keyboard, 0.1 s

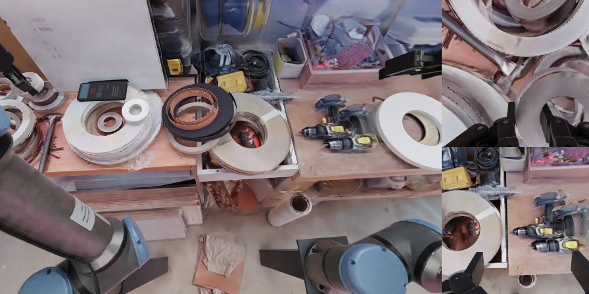R 388 351 330, -3 89 46, 100 1 5, 87. L -609 614 480, 1 100 0, -70 1 72, 27. Camera 762, 3 91 41, 100 -3 0

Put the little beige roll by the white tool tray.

L> d29 r1 s11 x27
